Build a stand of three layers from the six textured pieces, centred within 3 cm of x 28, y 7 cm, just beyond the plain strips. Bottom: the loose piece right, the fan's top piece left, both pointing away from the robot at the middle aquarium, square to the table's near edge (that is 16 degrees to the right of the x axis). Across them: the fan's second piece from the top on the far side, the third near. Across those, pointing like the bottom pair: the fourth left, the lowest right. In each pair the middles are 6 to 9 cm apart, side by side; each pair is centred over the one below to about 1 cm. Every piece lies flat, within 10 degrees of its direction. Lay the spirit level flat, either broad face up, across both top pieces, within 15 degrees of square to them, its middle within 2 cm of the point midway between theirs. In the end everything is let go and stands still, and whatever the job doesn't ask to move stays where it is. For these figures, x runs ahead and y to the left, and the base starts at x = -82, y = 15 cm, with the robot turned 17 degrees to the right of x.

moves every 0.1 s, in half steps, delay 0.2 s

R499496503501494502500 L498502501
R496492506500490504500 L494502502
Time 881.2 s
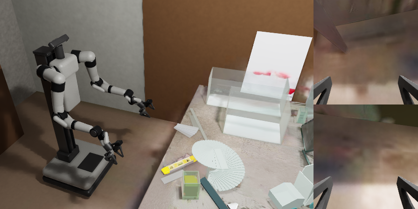C534 R438845588563568462465481408089e332790638 L490845721573567486463522410089e377790752

R493482514499480509500 L487504505501500502500
R491474521501472513500 L480508508501500504500
R487470520501466514500 L472514515503498507500
R488466518500466515500 L464518518501498508500
R488466518500466515494 L459518521501498508500
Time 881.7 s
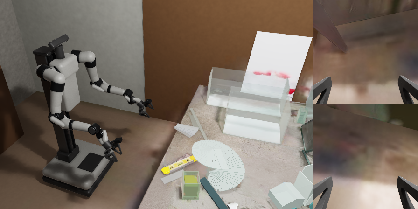C534 R436841591564572473482480404089e329787633 L488845721572568486463522410089e375791753

R488466520500464515494 L452522525502498510500e462514508
R487466516500464515494 L446524526503498512500e459514510
R487464516500466517500 L441526525503498514500
R488464518500466517500 L434528524501500514500
R488462520500464515500 L430528530501500514500
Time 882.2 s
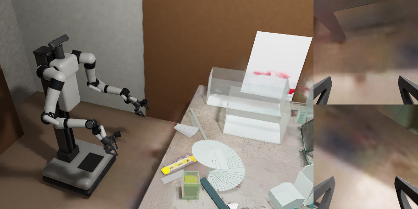C534 R432832597557582495520481404081e323775617 L476849727567574489463520409089e366793757

R488464518499466513495 L427530533502498516500
R489466515498468512495 L426532529502498516500
R497474510498478507500 L447522519502500510500
R497476510498478507500 L448522521502500510500
R493476516499474509500 L439522524501498513500
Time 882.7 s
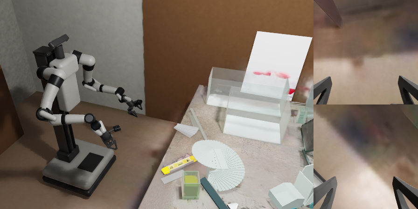C534 R428824602546588510546486413077e323762608 L461855733559580491462518409089e356795762

R494478511499478509500 L443522525501498513500
R497474508497478508500 L438528522501500514500
R493474516499472509500 L434524524501500514500
R494478513498476507500 L440522524501500513500
R496476510497478508494 L436526523501500513500
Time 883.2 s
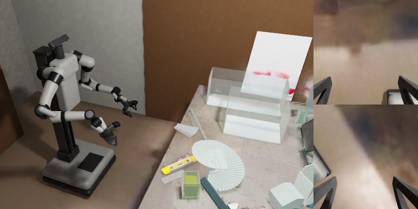C534 R426820607534592520565492425077e324754604 L448859739552585492461515409089e348794765

R491478516499474509494 L433524526501498514500
R493478516499476509500 L434522524501498514500
R495478509497476508500 L434524524501500514500
R493480514499474509500 L432524525501500514500
R492482512499478509500 L435524526501498514500
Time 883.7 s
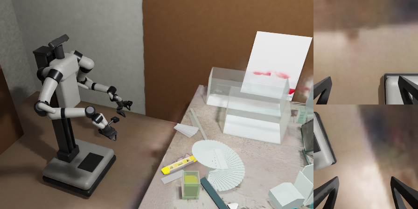C534 R424814611523594524578497438071e326747602 L435863744544590494461513409089e340793768

R495484509495476504500 L432524523501498514500
R495486509493472498500 L430524525501500514500
R493488509493474498500 L436522523501500513500
R491488510493474498495 L432524525501498513500
R495486515492470497495 L430522524501498514500
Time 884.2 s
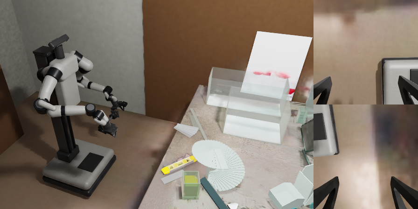C534 R421810613513596526591499458071e327742601 L418869752534594496461510408089e330791772

R496488512495474498500 L437520521501500513500
R494490513495474498500 L437520521499500513500
R493488514493470498500 L435522526501500514500
R492490512493476498500 L445518519501500513500
R494488513493474498500 L443520518501498513500
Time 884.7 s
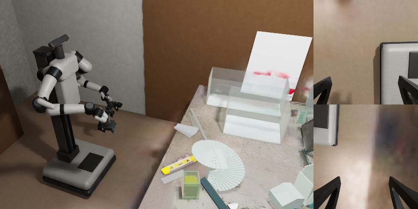C534 R419808617509597524598496478067e326739600 L405873757525597497461507408089e323788774

R491488514491468499500 L437520525501498513500e480480521
R494490513493476498500 L445518519500500511500e485482521
R494488513495474498500 L446518526504500509500
R491488514493466498500 L441520530504498511500
R487482520491462499495 L431516532504498516500
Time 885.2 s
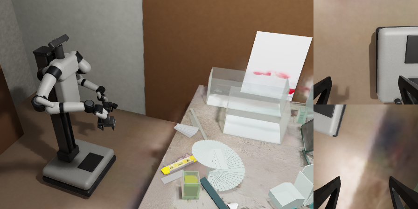C534 R417805620505598520600494504067e325736600 L392878761516599496462503408089e320782779

R487478522491462499495 L434510524501500514500e538434564
R488480524493460498495 L447506523502500510500e563434593
R490484523492460497500 L451508534506502510500
R490484523490460497500 L460510535507504508500e538468541
R489484521490462497500 L463510521503502507500
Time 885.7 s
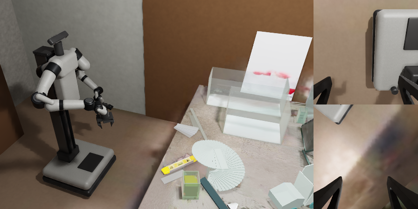C534 R414801624501599513593494537060e326731600 L377883767506600498463500407089e326772789

R491484521490462497500e511478500 L468508517503500507500
R489484521490460497500e512476502 L476506520504500505500
R494482517492462497500 L483504511
R499484513492470497500 L487502510
R499488513495476498500 L492500507
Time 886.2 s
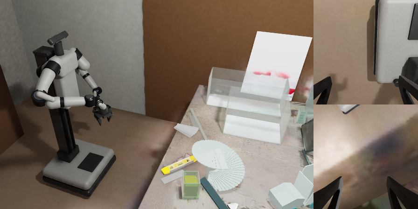C534 R410798629499600506575497566060e327727600 L371885770502600498463499407089e332767795

R495492515495478498495 L491500506e494500496
R495492515495478498495e510482503 L496500506e493502494
R495492515495478498500e512480502 L495500504e491502495
R504490509497484497500 L496500506
R506490504497488497500 L496500506
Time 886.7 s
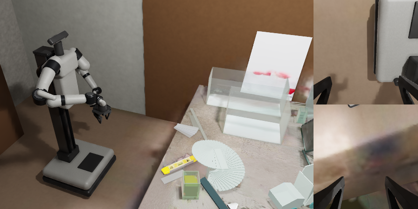C534 R407796633498600501561500579056e328725600 L370885770502600498463499407089e333767795

R502494506497488499500 L496500506e493502494
R501496504499492498500 L496500506e493502494
L495500504
L493500505
L495500504
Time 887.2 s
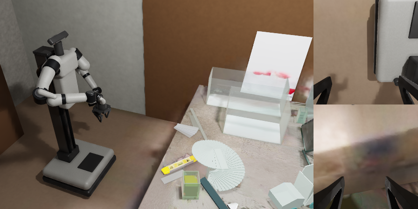C534 R408795634500600500557500582056e329724600 L370885770502600498463499407089e333767795

L496500506e493502494
L495500504e491502495
L496500506e493502494
L496500506
L496500506e493502494
L495500504e491502495
L495500504
L496498506
L496498506
L495500504e491502493
L494500502e490504491
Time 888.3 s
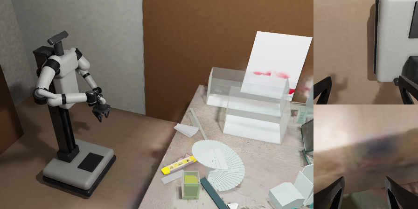C534 R408795633500600500556500583056e329724600 L370885771502600499463499407089e333767795

L494500502e491504493
L495500504e491502493
L495500504e491502493
L494500502e491502493
L494500502e491502493
L494500502e491502493
L494500502e491502493
L497500503e491502493
L497500503e491502493
L495500504
L495500504
L498498505 B505500500
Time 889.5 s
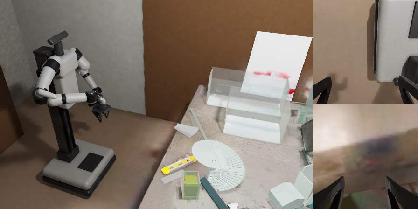C534 R408795633500600500556500583056e330724600 L370885770502600498464499407089e333767795

L498498505 B510501501
L498498505 B515501502
L497500503 B518501502
B519502502
B519502502
B519502503
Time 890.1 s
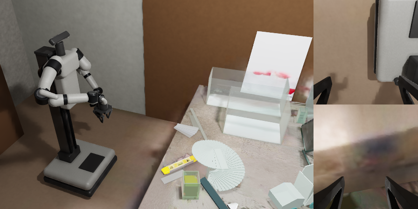C534 R412795632500600500556500583056e333724599 L373885769501600499463499407089e337766794

L500498504 B519502503
B519502502
B519502502
B518502503
B518503503
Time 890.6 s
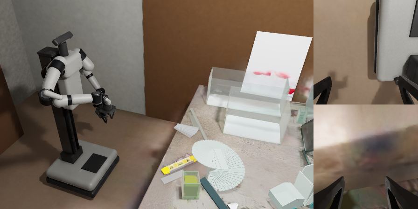C534 R418795631500600500555500583056e340724597 L379885768502600499464500407089e342766792

B518503502
B519503502
B519502503
B519502503
B519502503
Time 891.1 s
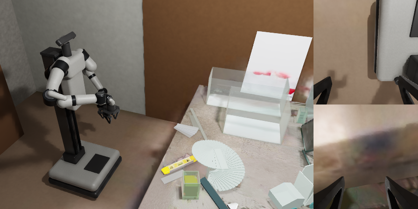C534 R424795630500600500555500584056e346724596 L383885767501600499464500407089e347766791

B519502502
B519502502
B519502502
B519502503
B519502503
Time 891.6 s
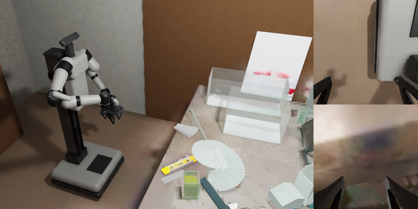C534 R431795629500600500554500584056e353724594 L390885765502600499465500406089e353766789

B519502502
B519503502
B519503503
B519503503
B519502503
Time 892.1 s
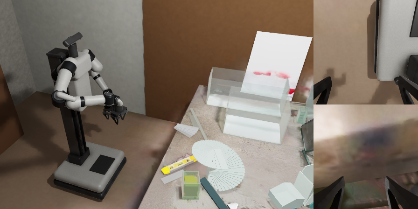C534 R437795628500600500553500584056e360724592 L395885764502600499466500406089e358766788

B519502502
B518502502
B518502502
B518502503
B519502503
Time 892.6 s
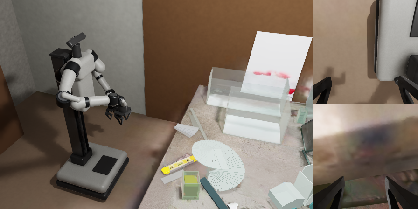C534 R444795627500600500553500585056e366724591 L401885763502600499466500406089e364766786

B519502503
B519502502
B519502502
B519502503
B519503503
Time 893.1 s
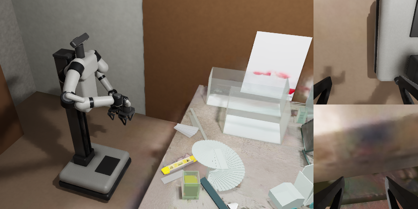C534 R450795626500600500552500585056e372724589 L406885762502600499467500406089e368766785

B519503502
B519503502
B519502503
B519502503
B519502502
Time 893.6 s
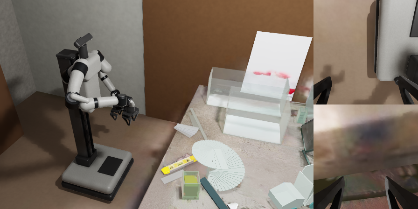C534 R457795625500600500552500586056e380724588 L412885760502600499468500405089e374766783

B519502502
B519502503
B519502503
B519502503
B519502502
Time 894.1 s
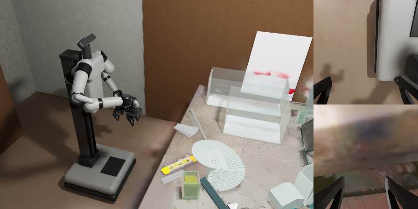C534 R463795624500600500551500586056e387724586 L417885759502600499468500405089e380766782

B519502502
B518502503
B518503503
B518503503
B519503502
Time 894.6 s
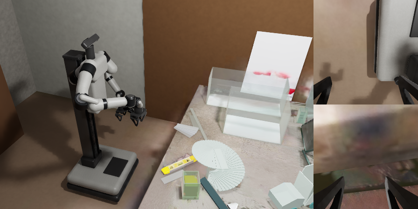C534 R469795623500600500551500586056e393724585 L422885758502600499469500405089e385766780

B519502502
B519502503
B519502503
B519502503
B519502502
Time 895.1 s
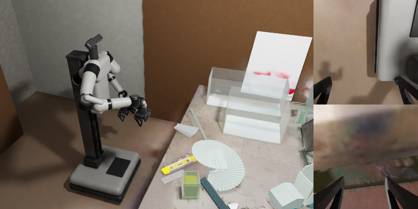C534 R476795622500600500550500587056e400724584 L428885757502600499470500405089e391766779

B519502502
B519502503
B519502503
B519502502
B519502502
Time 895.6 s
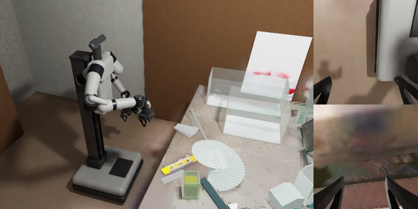C534 R483795622500600500549500587056e407724582 L434885756502600499470500404089e396766778

B519503502
B519503503
B519503503
B519502503
B519502503
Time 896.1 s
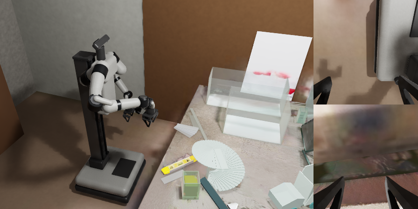C534 R489795621500600500549500587056e413724581 L439885755502600499471500404089e401766777

B519502502
B519502503
B519502503
B518502503
B518502502
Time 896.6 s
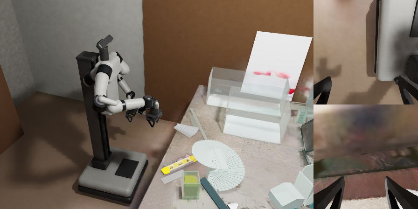C534 R496795620500600500548500588056e420724580 L445885754502600499472500404089e407766775

B518502502
B519502502
B519502503
B519502503
B519502503
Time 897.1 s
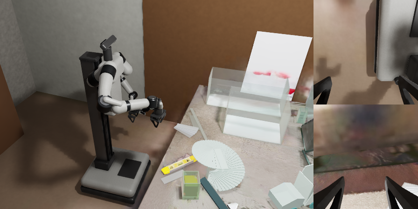C534 R501795620500600500548500588056e426724579 L450885753502600499472500404089e412766774

B519503503
B519503502
B519503502
B519502502
B519502503
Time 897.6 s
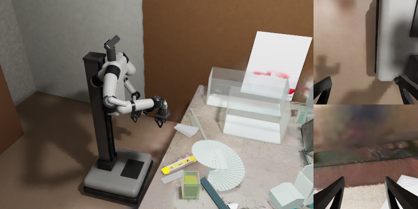C534 R509795619500600500547500588056e434724578 L456885752502600499473500404089e418766773

B519502503
B519502503
B519502502
B519502502
B519502503
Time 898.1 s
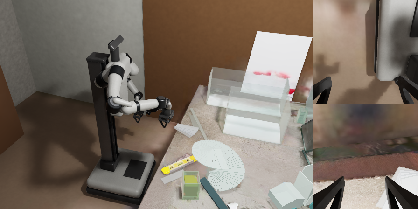C534 R515795619500600500546500589056e441724577 L462885751502600499474500404089e423766772

B519502503
B519502503
B519502502
B519502502
B519502503
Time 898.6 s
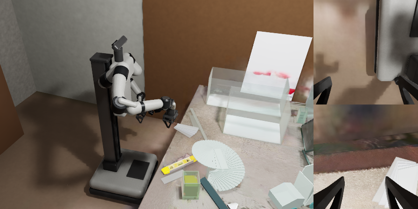C534 R521795618500600500546500589056e447724576 L467885750502600499474500403089e428766771

B518502503
B518502503
B518503502
B519503502
B519503503
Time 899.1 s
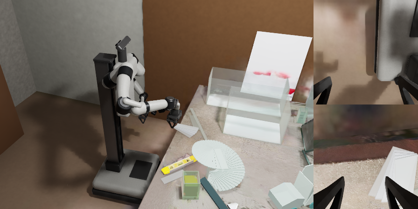C534 R528795618500600500545500589056e454724575 L473885749502600499475500403089e434766769

B519502503
B519502502
B519502502
B519502503
B519502503
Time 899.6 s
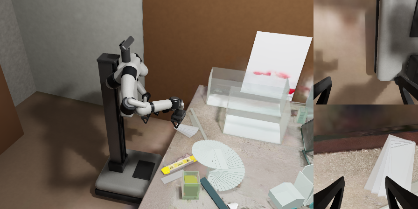C534 R535795617500600500545500589056e461724574 L479885749502600499475500403089e440766768

B519502503
B519502502
B519502502
B519502503
B519502503
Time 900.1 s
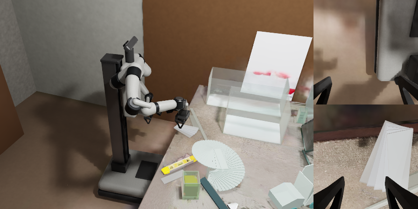C534 R541795617500600500544500590056e468724573 L484885748502600499476500403089e445766767

B519502503
B519502503
B519502502
B519502502
B519502502
